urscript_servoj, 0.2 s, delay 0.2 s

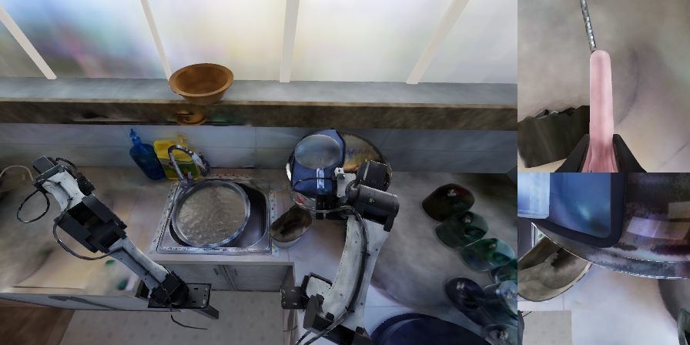R joints -22 64 91 -92 -11 -19, 196 -273 314, 47 2 -88, 0 -100 -2, 98. L joints 53 123 114 -53 1 3, 318 652 158, 29 37 -88, 77 -64 -1, 14. Camera -122 -49 887, 62 1 -79, 2 -100 0
servoj([-0.3840, 1.1168, 1.5941, -1.5987, -0.1948, -0.3296]) # right
rq_move(0) # right
servoj([0.9296, 2.1433, 1.9958, -0.9324, 0.0111, 0.0460]) # left
rq_move(218) # left

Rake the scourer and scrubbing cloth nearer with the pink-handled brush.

servoj([0.8999, 2.3161, 2.2720, -0.9770, 0.0167, 0.0081]) # left
rq_move(255) # left
